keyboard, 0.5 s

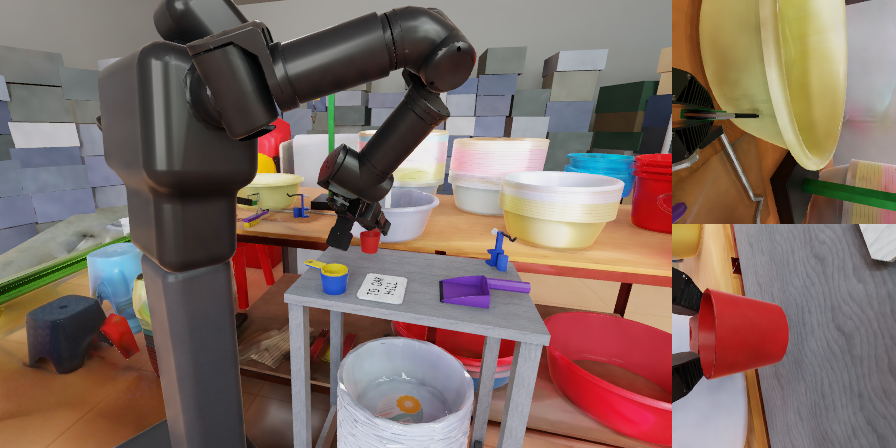R 123 271 892, 46 61 64, -80 -3 60, 31. L -366 301 1372, 58 31 75, 79 0 -61, 9. Camera 360, 0 28 96, 100 0 0

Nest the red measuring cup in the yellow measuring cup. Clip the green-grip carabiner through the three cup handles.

R> a35 r7 s22 i1 q21 x31 L> x9
